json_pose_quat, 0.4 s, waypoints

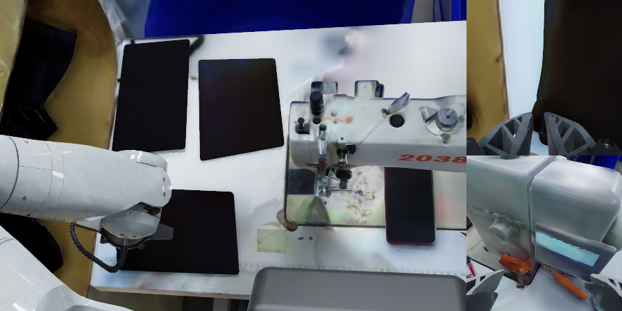R 259 -403 168, 75 32 -58, 40 -92 2, 79. L 247 397 35, -1 42 -91, 2 -91 -42, 9. Camera 3 -1 941, 40 21 -89, 10 -98 -19
{"right": {"position": [0.259, -0.403, 0.168], "rotation": [0.085, -0.869, -0.187, -0.450], "gripper": 0.079}, "left": {"position": [0.247, 0.397, 0.035], "rotation": [0.215, -0.976, -0.011, 0.003], "gripper": 0.009}}

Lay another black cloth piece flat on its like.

{"left": {"position": [0.274, 0.392, 0.056], "rotation": [0.213, -0.968, 0.133, -0.028], "gripper": 0.000}}
